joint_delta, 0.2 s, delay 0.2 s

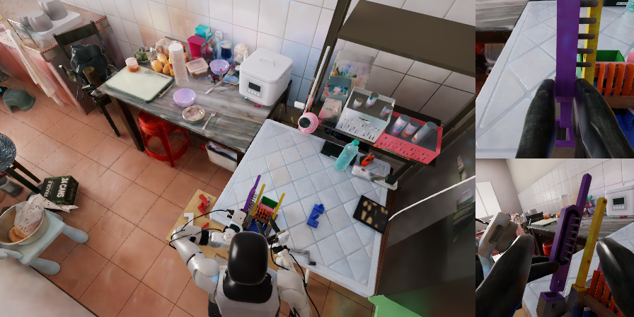R joints 11 -20 17 -39 30 -3 9, 245 -63 202, 85 48 22, 52 -82 -25, 53. L joints -74 59 -98 -32 -73 -14 60, 312 23 136, 88 -38 -30, -40 -91 -2, 16. Camera -139 36 1199, 57 3 -82, 8 -100 2

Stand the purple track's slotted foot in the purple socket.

R500500500500500500500501 L516503492497526495513484
